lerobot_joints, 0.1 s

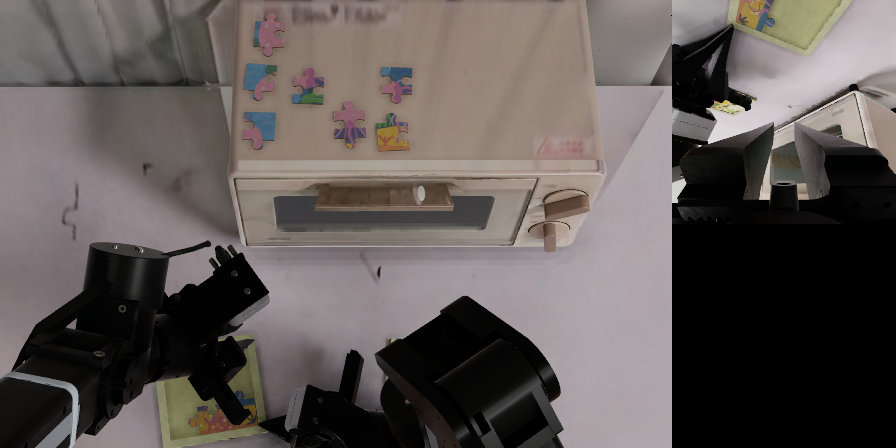R joints 32 146 37 84 -41 -18, 272 61 12, 23 91 -34, -97 24 0, 0. L joints -17 95 45 -8 23 37, 333 87 125, 33 -52 -79, 84 55 -1, 19. Camera 7 3 1112, 41 -1 -91, -3 -100 0
{"right_j1.pos": 31.7, "right_j2.pos": 146.3, "right_j3.pos": 37.4, "right_j4.pos": 83.9, "right_j5.pos": -40.7, "right_j6.pos": -18.3, "right_grip.pos": 0, "left_j1.pos": -16.9, "left_j2.pos": 95.5, "left_j3.pos": 44.6, "left_j4.pos": -7.7, "left_j5.pos": 23.4, "left_j6.pos": 36.8, "left_grip.pos": 23}

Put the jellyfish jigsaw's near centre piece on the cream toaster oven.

{"right_j1.pos": 31.7, "right_j2.pos": 146.3, "right_j3.pos": 37.4, "right_j4.pos": 83.9, "right_j5.pos": -40.7, "right_j6.pos": -18.3, "right_grip.pos": 0, "left_j1.pos": -12.2, "left_j2.pos": 97.9, "left_j3.pos": 41.7, "left_j4.pos": -6.9, "left_j5.pos": 30.7, "left_j6.pos": 49.1, "left_grip.pos": 24}
